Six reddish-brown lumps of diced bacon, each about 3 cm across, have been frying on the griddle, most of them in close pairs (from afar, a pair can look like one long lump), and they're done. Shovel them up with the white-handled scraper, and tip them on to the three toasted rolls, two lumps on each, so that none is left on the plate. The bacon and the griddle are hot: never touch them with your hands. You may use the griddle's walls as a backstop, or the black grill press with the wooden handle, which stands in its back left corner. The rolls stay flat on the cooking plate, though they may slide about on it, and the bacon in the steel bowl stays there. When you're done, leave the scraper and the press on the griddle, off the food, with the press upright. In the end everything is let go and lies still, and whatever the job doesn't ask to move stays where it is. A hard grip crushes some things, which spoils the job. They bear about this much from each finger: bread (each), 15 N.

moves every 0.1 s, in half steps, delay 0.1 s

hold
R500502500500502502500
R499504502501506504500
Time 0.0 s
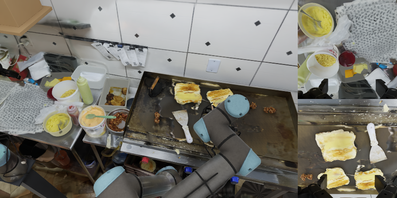C550 R584697389511587548402501522088 L307700458509588546403498524087

R499508504502510508500
R498512507502516510500
R498516509503520514500
R497520511502524516500
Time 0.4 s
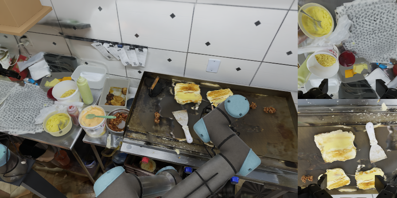C550 R583698389511587548403498525088 L307700458509588546403498524087

R497524511503530520500
R495526514503534522500
R495530514504538524500
R494534516504542526500
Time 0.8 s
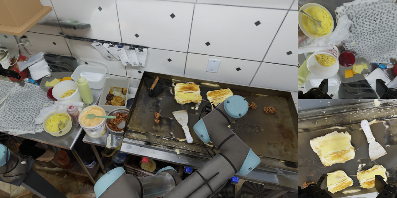C550 R583701391510587548407491536088 L307700458509588546403498524087

R492536517503544528500
R492540518504548532500
R490542519504552534500
R488544519505554536500
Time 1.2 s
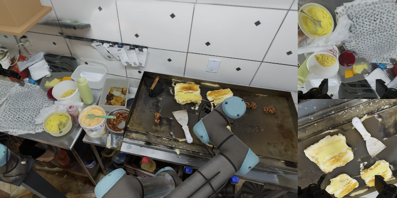C550 R582705392509587548417480552088 L307700458509588546403498524087

R486546520503558536500
R485548520504560538500
R485550520504562538500
R483552521502564541500
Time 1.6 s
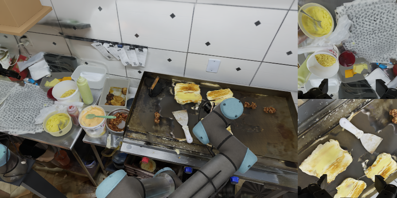C550 R581710395507588547436467569088 L307700458509588546403498524087

R480554519502566541500
R480554519503568543500
R478556520503568543500
R476556519501570543500
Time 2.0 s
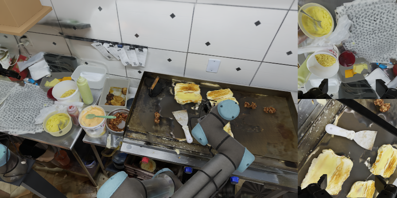C550 R578716397504588547463458583088 L307700458509588546403498524087

R476558519501570543500
R473558517501572543500
R473558517499572544500
R471558516499572544500
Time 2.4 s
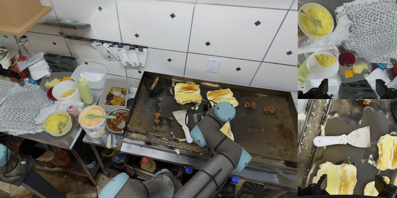C550 R576723399502589546497454589088 L307700458509588546403498524087

R470558514498572542500
R470558514498570542500
R468558512498570542500
R468556512498568540500
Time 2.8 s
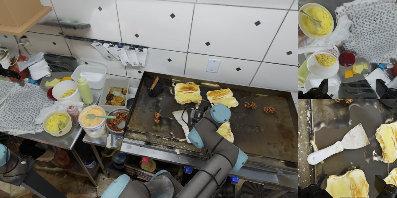C550 R572730401500589545531457585088 L307700458509588546403498524087

R468554510496568540500
R469554508495566538500
R469552508495566538500
R468550506495564536500
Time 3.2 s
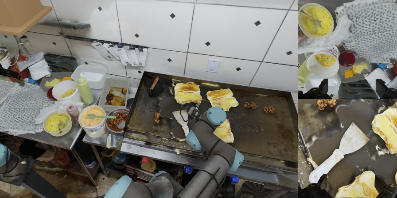C550 R568737402498590544560466572088 L307700458509588546403498524087

R470548505496560534500
R470546503496558532500
R472544503495554530500
R472542503495552528500
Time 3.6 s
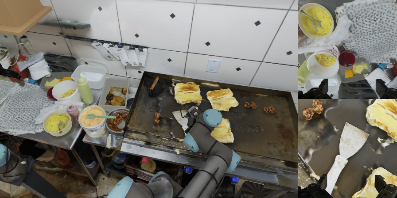C550 R565742403496590544581477554088 L307700458509588546403498524087

R473538501495550528500
R475536500496546526500
R477532500496542524500
R479530499497538519500
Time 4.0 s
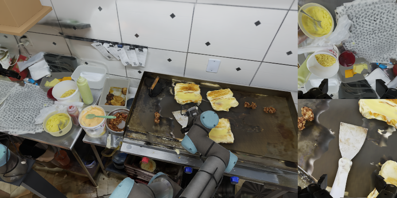C550 R562747403495590543592488536088 L307700458509588546403498524087

R482526501496532517500
R484522500496528516500
R485520500497524513500
R490516501499518511500
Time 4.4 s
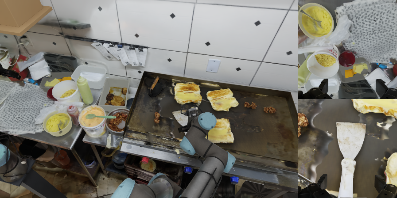C550 R559750403494591542597496523088 L307700458509588546403498524087

R492512500498514507500
R496506501499508504500
R496504501
hold
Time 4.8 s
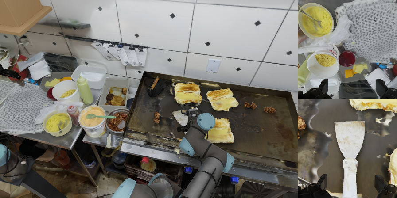C550 R558752403493591542599500516088 L307700458509588546403498524087

hold
hold
hold
hold
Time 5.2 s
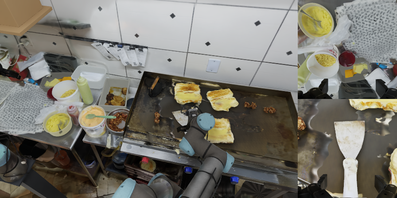C550 R558752403493591542599500516088 L307700458509588546403498524087

R500506500500500500472
R500512500500500500472
R500516500500500500472
R500518502
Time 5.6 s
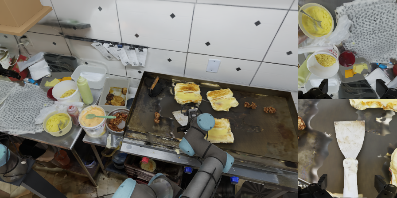C550 R558753403493591542599500516080 L307700458509588546403498524087

R502514501500500500489
R502514501
R502514500
R500514500
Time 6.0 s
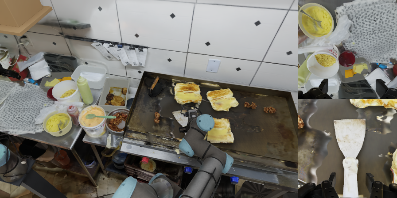C550 R558755403493591542599500516060 L307700458509588546403498524087

R500514500
R500514500
R502512501
R502512501
